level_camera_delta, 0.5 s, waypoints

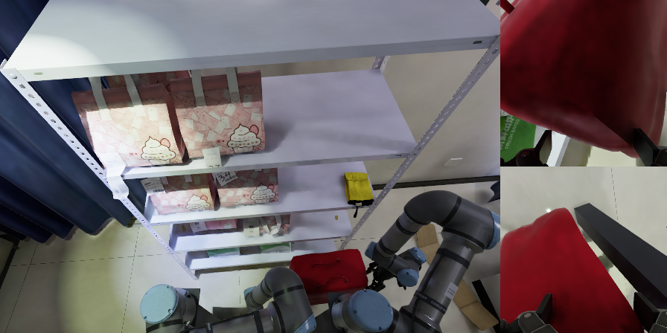R 524 1521 291, -55 81 -20, -23 -37 -90, 88. L 171 1562 257, 40 68 61, 41 46 -79, 88. Camera 2126, -3 83 55, 100 4 0

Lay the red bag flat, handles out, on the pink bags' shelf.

R497463494498500500500 L505459498499501498500
